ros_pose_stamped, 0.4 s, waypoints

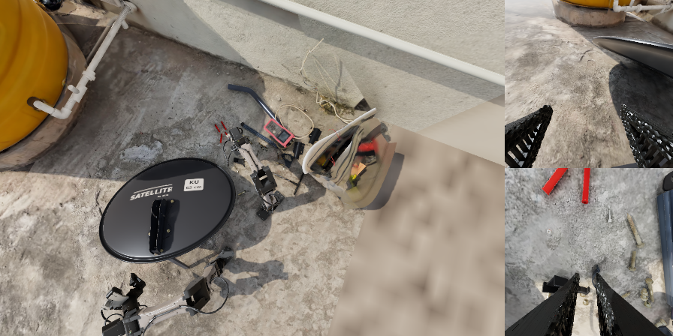R 384 -358 65, 20 -3 -98, -18 -98 0, 25. L 278 497 297, 83 -4 -55, -2 -100 4, 94. Camera 95 -166 1301, 12 -12 -99, -74 -68 0
right_pose: {position: {x: 0.3835, y: -0.3580, z: 0.0655}, orientation: {x: 0.991, y: -0.090, z: 0.099, w: 0.008}}
right_gripper: {position: 0.0253}
left_pose: {position: {x: 0.2779, y: 0.4969, z: 0.2971}, orientation: {x: 0.881, y: 0.003, z: 0.472, w: 0.022}}
left_gripper: {position: 0.0940}

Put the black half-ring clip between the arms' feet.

right_pose: {position: {x: 0.3341, y: -0.3560, z: 0.0755}, orientation: {x: 0.995, y: -0.066, z: 0.081, w: 0.005}}
right_gripper: {position: 0.0263}
left_pose: {position: {x: 0.2779, y: 0.4967, z: 0.2975}, orientation: {x: 0.881, y: 0.003, z: 0.473, w: 0.022}}
